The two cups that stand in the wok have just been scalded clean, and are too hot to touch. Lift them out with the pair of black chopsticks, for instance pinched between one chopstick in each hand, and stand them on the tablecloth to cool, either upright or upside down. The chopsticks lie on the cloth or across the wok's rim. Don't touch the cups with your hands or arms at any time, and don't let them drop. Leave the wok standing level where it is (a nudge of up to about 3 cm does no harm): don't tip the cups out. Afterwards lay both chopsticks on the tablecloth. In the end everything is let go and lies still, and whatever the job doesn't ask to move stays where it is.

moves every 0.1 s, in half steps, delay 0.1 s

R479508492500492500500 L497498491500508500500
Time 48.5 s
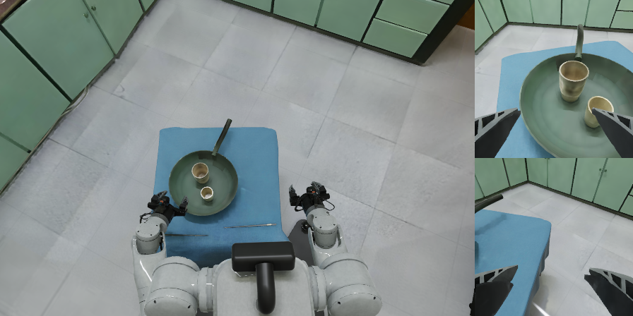C568 R560797343488557581599497517079e575752212 L431804337518561577597502475079e437750210

R458518485500486500500 L494498485500514502500
R442528474500480502490 L487500482498514502492
R436532471500478502490 L489500482498514502493
R436534471498476502495 L489500484498514502500
R455524480498484502500 L492500488498508500500
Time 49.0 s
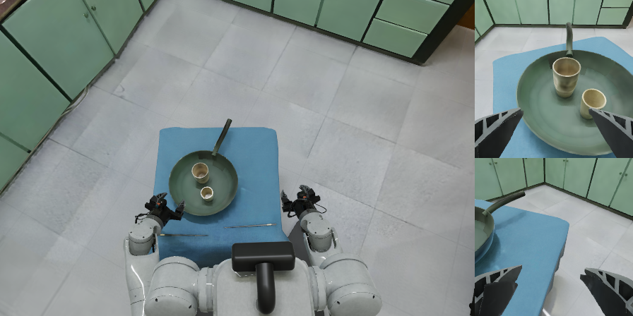C568 R548802339476556579595498531070e577751211 L431803333527561574593502464072e432747209

R459520481500486500493 L492500488500508502495
R443524476500480500493 L492500485500514502495
R432532470498476502500 L489500482498514502500
R454520482500484502500 L490500488498508500500
R456520484500484500494 L492500488500510500500
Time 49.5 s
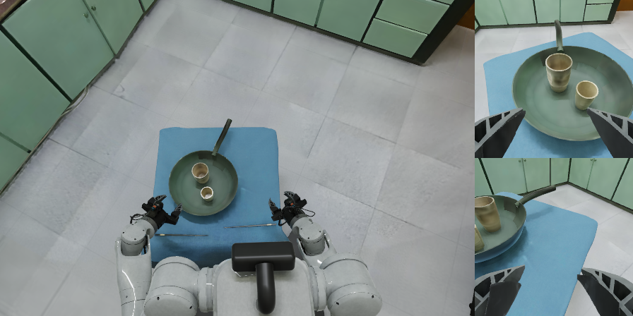C568 R534808333462556574588499547063e580751212 L429802329535562570589502454068e427744209

R445524478500480500494 L491500484500514502500
R433528474500476502500 L487500482498514502500
R454520482500484502500 L492500488498510502500
R456518484500484502493 L492498488498510502495
R443522480502480500493 L492498485500514500494
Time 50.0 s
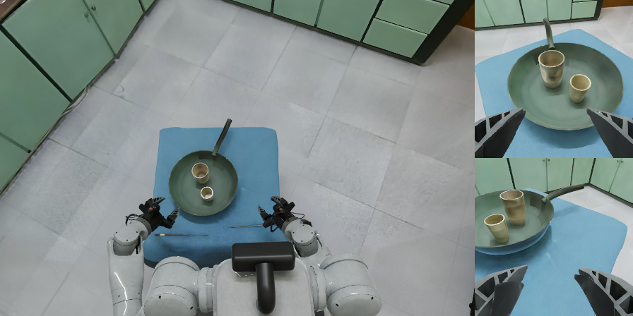C568 R521813328450555567580500560055e582752216 L428802326542563565582503443066e422741210

R435528475502476500500 L489498482500514502500
R454520482500484502500 L490502486498508502500
R456520484500484502493 L492500488498510500495
R443522480502480502493 L492498485500514500495
R433526474500478500500 L487498484500514502500
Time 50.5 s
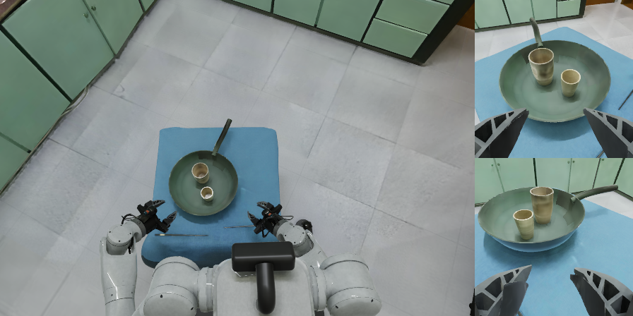C568 R509819323440554559570500572047e582754220 L427802322549564560576503435059e418739211

R454518484500484500500 L490500488498510502500
R452516484502484502493 L492498488498510502495
R445524480502480502493 L492496485500512500495
R433528474500476502500 L489498484500514502500
R456518486500484500500 L492500488498510502500
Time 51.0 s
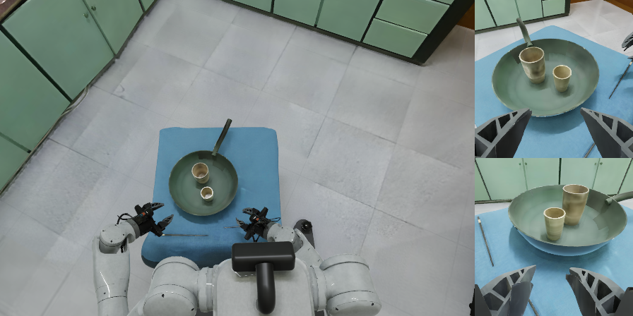C568 R495825317430553548556500583039e579757226 L425801319555565553568503426054e414736212

R454516486500484500494 L492500488498510502500
R441522478502480502494 L492498485500514500500
R431524474502478502500 L491498484500514500500
R456518484500484500500 L491498490500508502500
R454516486500484502493 L491498490500510502495
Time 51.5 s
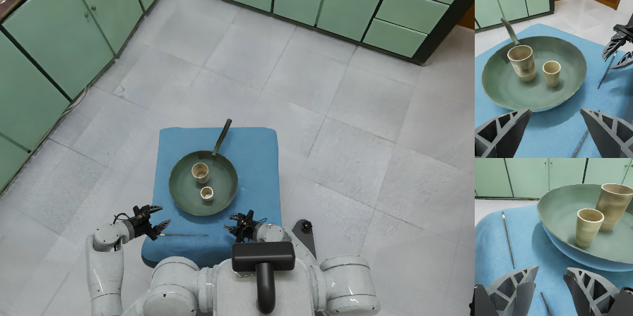C568 R481830311422552535541500591033e574760234 L423801315560566546559503419053e410733214

R445522480502480502493 L492498485498514500495
R433526474502476502500 L489498484498514500500
R454518484500484500500 L493498491500510502500
R456516486500486500493 L493500491500510502500
R452520484500482500493 L496498489500512500500
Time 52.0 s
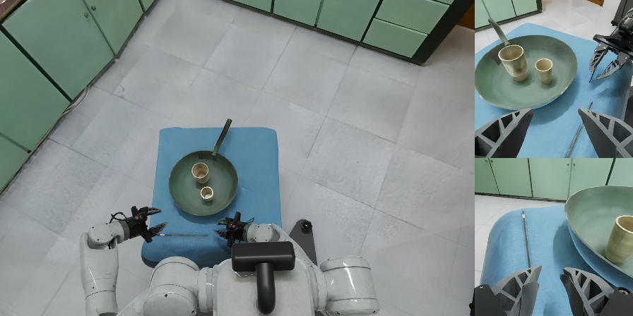C568 R470835307417551523527500596025e569763241 L422800312564566539550503413049e408731216

R452518484500482502500 L493500491498508500500e478478508
R461514489502486502500 L495500491498506500500e478474508
R469512489502490500500 L496502487498506502500
R475510490500492500500 L498502489500506502500
R479508492500492500500 L497500493500508500500
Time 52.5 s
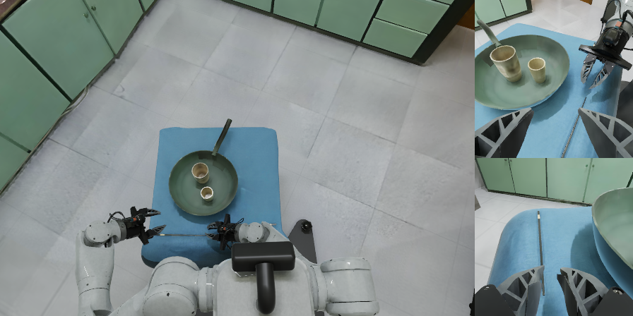C568 R460839303415550513516500599020e563764247 L421800309566567534544502410049e404728218

R483506495500494500500 L495500493498506500500e484482509
R485504495500494500500 L497500495e485478508
R487504496 L497502493500504502500
R489504496502496500500 L497502493
R489504496502496500500 L497502495500504500500
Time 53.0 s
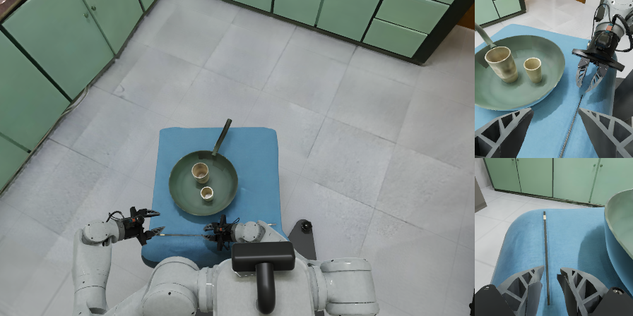C568 R456841302414550509511500599020e559764250 L420800308567567531540503408049e402725219

R489504496500496500500 L497502493
R492500499 Le489486506
R496500499 Le491486507
hold
hold
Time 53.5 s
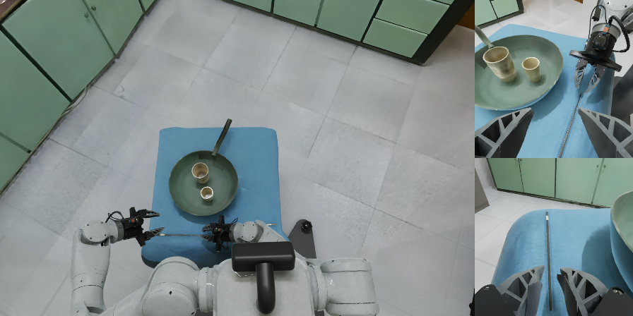C568 R455841301414550508509500600020e558763252 L420800307568567530538502408049e400723220

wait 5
R498514498
R494530497
R496538497
R498534500
R500530502
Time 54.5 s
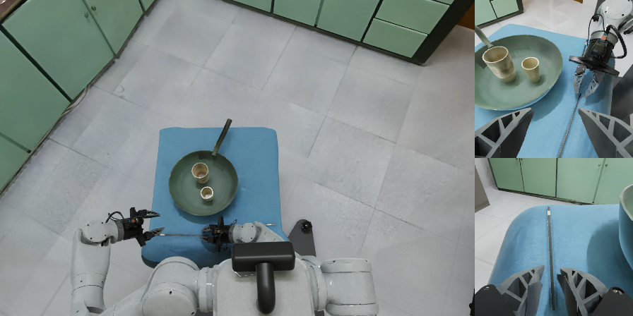C568 R454847300414550508509500600020e554763254 L420800307568567530538502408049e400723220

R500522502
R500518502
R500516502
R502514502
R502508502
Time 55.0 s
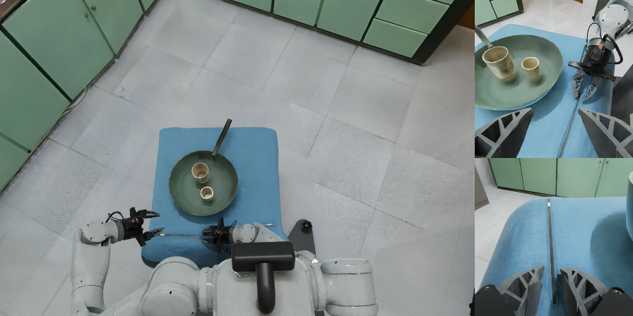C568 R454852300414550508509500600020e550762258 L420800307568567530538502408049e400723220

R502510502
R500512502
R500512502
R502508500500500500479
R506506499500500498479
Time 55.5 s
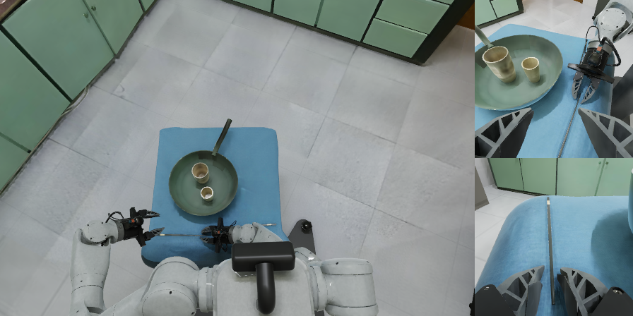C568 R453853301413549508508500600014e548761260 L420800307568567530538502408049e400723220

R508508501498500498492
R506506501
R506506499
R506508499
R506506499
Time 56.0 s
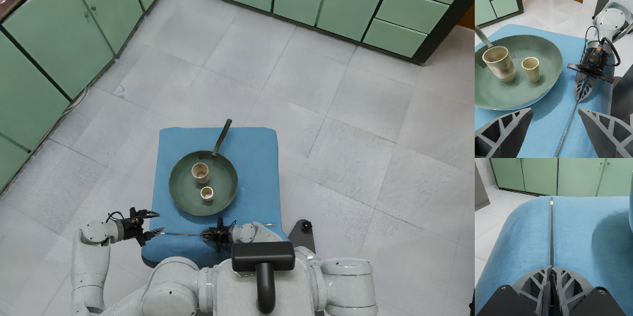C568 R453853301413549507508500600003e548761260 L420800307568567530538502408049e400723220

R506506499
R506506499
R506506499
R506506499
R506506499
R506506499
R506506499
R506506499
R506506499
R506506499
R506506499
R506506499
R506490499 L499508494498508502494
R506472499 L498518487498514502494
R497444491502496511498 L497524483498518502493
R486422485502492523498 L497528479498518502495
R490436488503494521498 L498522486498514502500e486486524
R491440490503494519498 L499520484498514500495e483482526
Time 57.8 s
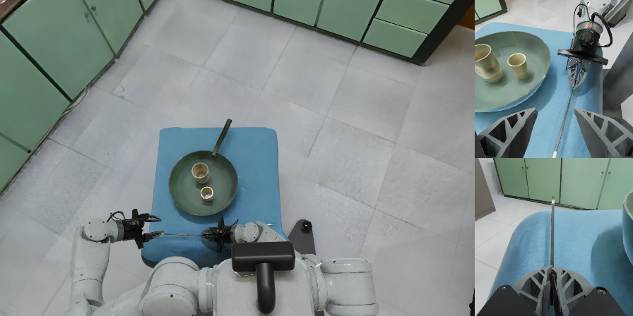C568 R454844299410544504505501600003e555763255 L420805304570568520526502403040e398722225

R490440488501492520498 L497522481498514502500
R491444492501494518498 L497522483498512502500
R493458495502496514498 L500514490500510500500
R493464495502496513498 L498516489500512502500e492492523
R493468495502496511498 L498518486498514502500e490490525
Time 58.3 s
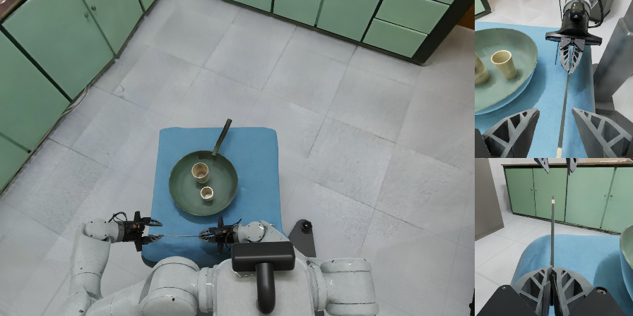C568 R453833297405531500500501600003e559763252 L419809300572569512515501401035e396721230

R494470497502498511498 L498518486498512502500
R494474497501498508498 L500514490498510500500
R494484499 L499506496
R494490501 L500506498500504500500e494490511
R496492501 L499510494500506500500e494488513
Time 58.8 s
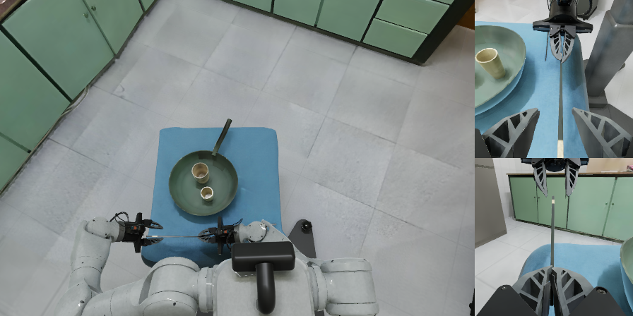C568 R453829296404527498498501600003e560764251 L419812297572569505507500400035e395721234

R496492501 L498512489500506502500
R494492501 L499510492500506502500
R494492501 L499508494500506500500
R494492501 L500504498
R494492501 Le497496506
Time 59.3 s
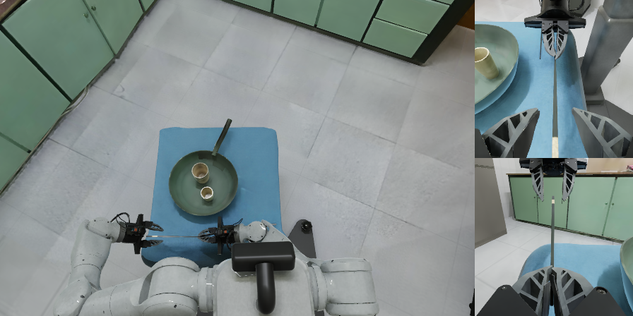C568 R453829296404527498498501600003e560764251 L418814296572569502502500400035e394720236

R494492501 Le497494506
R496492501
R498494502
R498496500
hold
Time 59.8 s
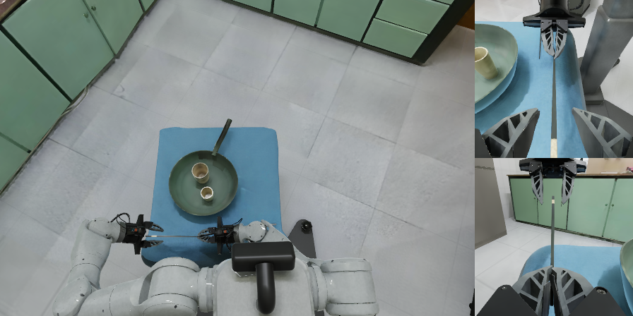C568 R452828296404526498498500600003e560764251 L418815295572569501502500400035e395721237

hold
L510510500500500500495
L518518499500500500495
L531528499498500500495
L535532500
L535528500
L529524499
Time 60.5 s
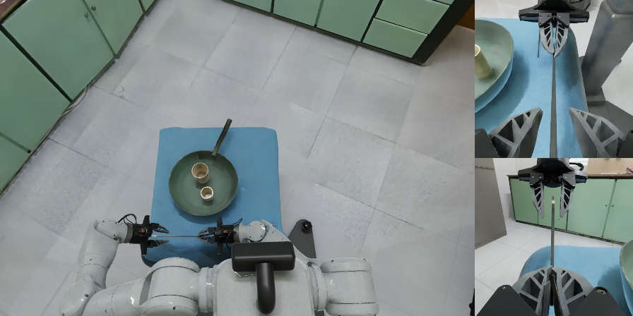C568 R452827296403526498498500600003e560764251 L424820295572570501502499400029e396724237

L516514501
L508504501
L500500500500498500472
L500500498500498500472
L500500500500500500486
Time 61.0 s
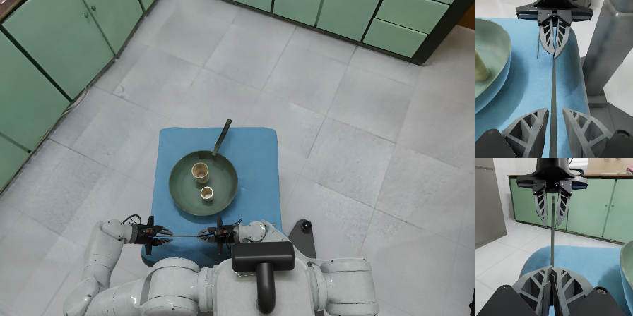C568 R452827296403526498498500600003e560764251 L426823295572569501502500400010e397726236

hold
hold
hold
R502502502500500500521
R502502502500500500521
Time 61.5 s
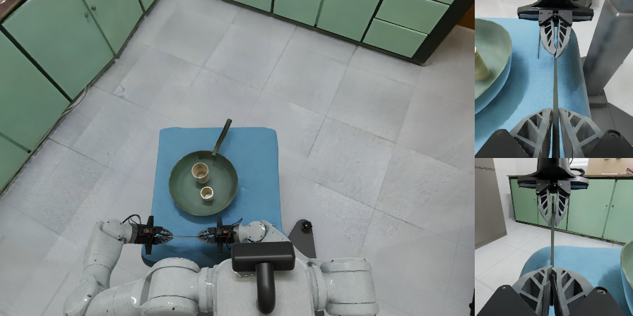C568 R452827296403526498498500600008e560764251 L426823296572569501502500400005e397726236

R500500502500500500514
hold
hold
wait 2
R512498502 L480494499
R522498502 L460490499
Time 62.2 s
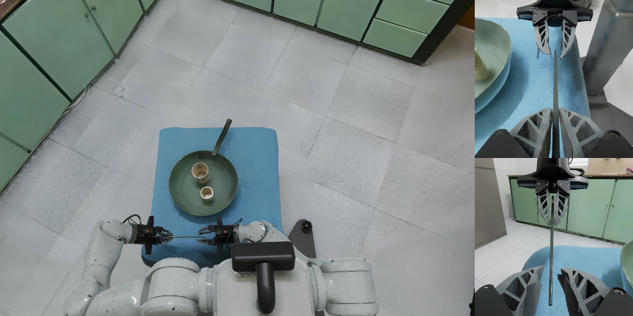C568 R452827296403526498498500600022e560764251 L426823295572569501502499400005e397726237

R528502503 L439480502
R526504500 L432474505e485474518
R526504500 L428472504e484472522
R532506503500504498500 L451456502
R539508507 L475436504501500504496
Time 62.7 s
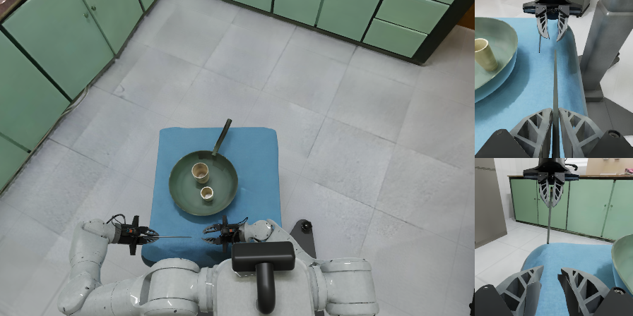C568 R458827297403526499499500600022e564763251 L412816295572569501502500400005e394721240

R541512507499504496500 L487428504
R541512509499504496500 L500438514501502504496
R541510507498504498500 L509446532503502507496
R541512507500506498500 L516446539503504507496
R539512507501506496500 L520464548503504509496
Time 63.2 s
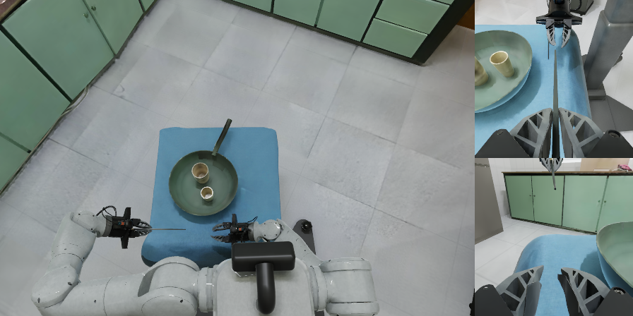C568 R468830300404528502502500600022e569763249 L410801301569572504502503400005e389702244

R539512507499504496500 L524480563505502509496e499430579
R541512511498504498500 L525486567505504509496
R525508506 L514498527499506506496
R526510504500504498500 L515504531499502504496
R534510506499504496500 L519502556503500509496
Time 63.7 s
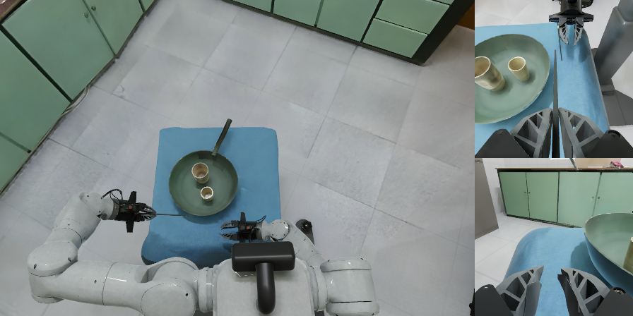C568 R476832302405530506506500600022e574762248 L415796314565576505500506400005e389689258

R543512507499504496500 L522500571504504511496
R526508504 L518500540
R526510502500504498500 L515502541503502505496
R534510506 L517504558505500507496
R541512509499504496500 L524498575507502509496
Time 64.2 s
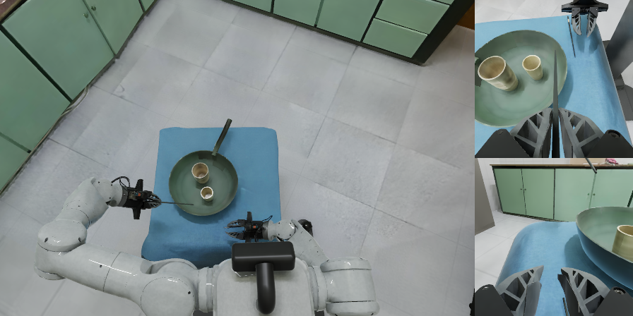C568 R484833304406532509509500600022e577762247 L418796328559580506499509400005e392686270

R526510504 L515500543503502507496
R526508504498504498500 L515500543503502505496
R534510506498504498500 L516502560503500507496
R543512509501504496500 L524500575507502509496
R528510505 L515502545503502505496
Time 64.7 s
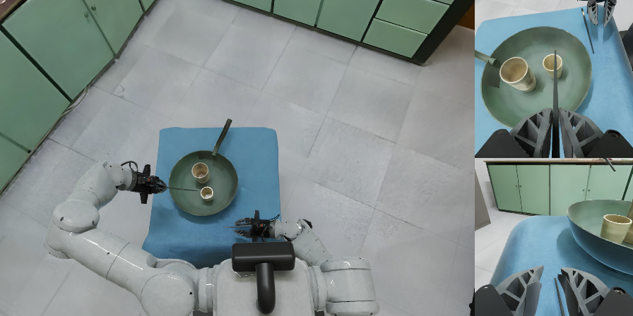C568 R492835307407534512513500599022e580761247 L423796344553584509496513401005e398685283

R526510502498504498500 L515502543503500505496
R534510506498506498500 L517502558505500509496
R543514507499506496500 L528498574507502509496
R528510503 L517500545503502505496
R526510504 L515502545503502505496
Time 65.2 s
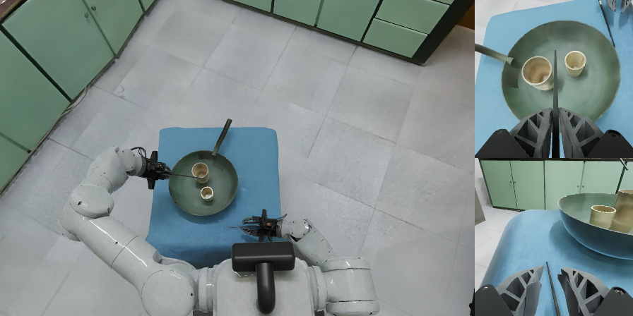C568 R499837309408536515516500599022e583760246 L427796356549587511495516401005e404685292

R532512505500504498500 L517502558503502507496e543504546
R543514511501506496500 L528500574505502509496e552506553
R527508507 L511504542503502507496
R520508501 L510508536503502507496
R518506501 L513512545505500507496
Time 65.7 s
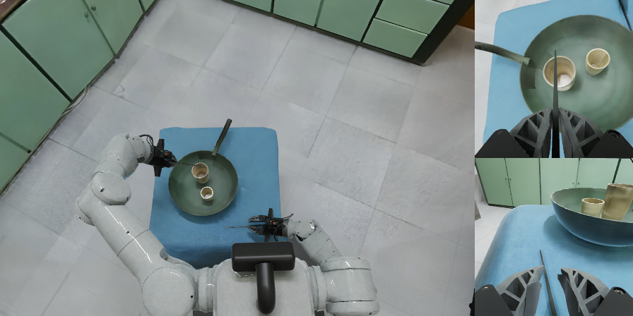C568 R505839311409537517519500598022e585759246 L430797369543589513492519402005e414688301

R519506505498502498500 L522508548505502505496
R515504505 L514510537503500505496e536514528
R512504502 L513508531501500504496e534510524
R510502502 L503508517
R510504502 L502510511501502504496
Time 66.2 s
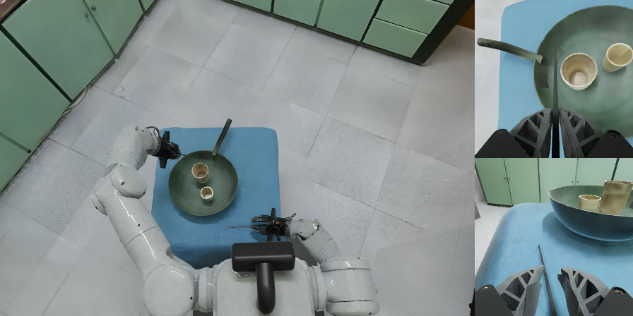C568 R508840311409538518519500598022e585759247 L433799379540590516491521403005e420691306

R511502504500502498500 L505514509
R512504502 L507514509
R510504502 L505512507502500502496
R508504499 L507510507e518502511
R510502502 L507512505e520504512
